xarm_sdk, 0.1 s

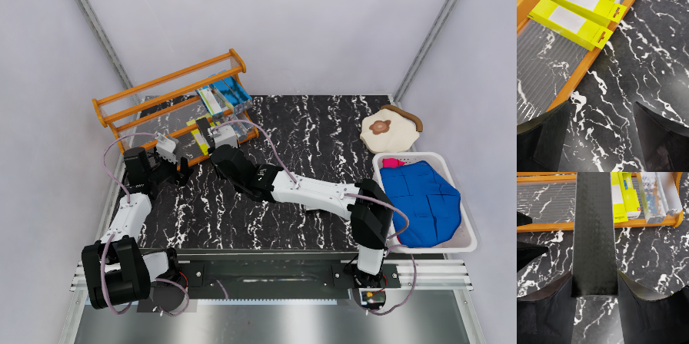R 300 138 219, 81 45 -39, 48 -88 -2, 37. L 329 283 131, 79 -43 -44, -47 -88 0, 67. Camera -170 9 941, 51 2 -86, 1 -100 -2
right.set_servo_cartesian([299.6, 137.8, 218.8, -177.5, -67.1, 26.4])
right.set_gripper_position(377)
left.set_servo_cartesian([329.5, 283.2, 130.9, 179.8, -64.2, -28.1])
left.set_gripper_position(675)

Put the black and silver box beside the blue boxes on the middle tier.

right.set_servo_cartesian([356.4, 163.2, 229.8, -177.7, -69.3, 28.9])
right.set_gripper_position(273)
left.set_gripper_position(683)
